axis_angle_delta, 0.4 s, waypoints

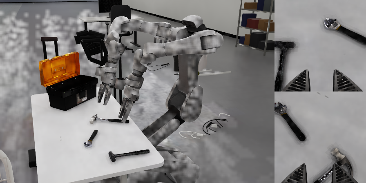R 291 -99 147, 34 10 -94, 26 -97 -1, 47. L 289 171 152, 34 -5 -94, -13 -99 0, 44. Base. Camera 906 1474 824, -45 -83 -34, -88 48 0

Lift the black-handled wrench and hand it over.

right position: 9.9 11.2 -5.4; rotation: 0.08 -0.13 0.99 23.3; gripper: 4.8
left position: 0.0 0.0 0.0; gripper: 4.5
